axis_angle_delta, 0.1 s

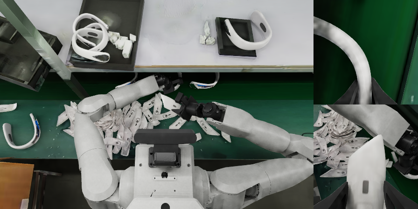R 372 -66 383, 37 66 -65, 88 -48 1, 47. L 617 -70 42, 15 -39 -91, -97 -21 -7, 17. Camera 16 15 1386, 34 1 -94, 0 -100 -1

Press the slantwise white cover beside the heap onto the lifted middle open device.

right position: -0.4 0.0 -0.6; rotation: -0.18 0.93 0.31 1.2; gripper: 4.1
left position: -0.5 0.7 4.5; rotation: -0.34 -0.92 -0.19 9.2; gripper: 0.0
